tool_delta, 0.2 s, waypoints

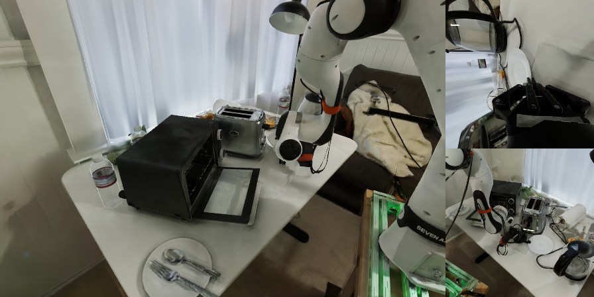R 292 544 891, 19 51 84, -11 86 -50, 6. Camera 563, 1 52 85, 100 -2 0

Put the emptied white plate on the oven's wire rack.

R509463474509501501494
